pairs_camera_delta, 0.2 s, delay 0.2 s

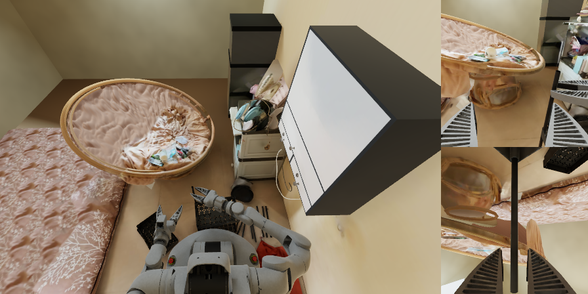R -171 295 1255, -82 -21 53, -52 65 -55, 42. L -296 358 1137, -2 -45 89, 100 -1 1, 119. Camera 1652, 1 -65 -76

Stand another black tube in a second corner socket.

R: position x=+0 y=-3 z=-2 rotation rx=+0.1 ry=-0.3 rz=+0.3 grip=+2 | L: grip=-1
